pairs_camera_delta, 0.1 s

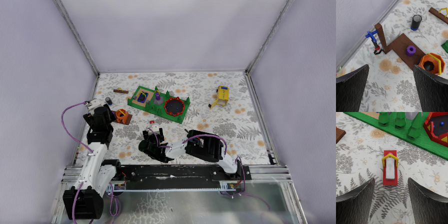R -87 115 999, -15 -70 70, 99 -15 6, 58. L -367 28 902, -53 -43 73, 82 -48 32, 74. Camera 965, -2 -51 -86

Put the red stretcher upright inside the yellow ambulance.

R: position x=-3 y=+1 z=+5 rotation rx=-0.7 ry=-0.6 rz=-0.7 grip=-1 | L: position x=+20 y=-6 z=-26 rotation rx=-6.3 ry=+9.0 rz=+11.1 grip=+14
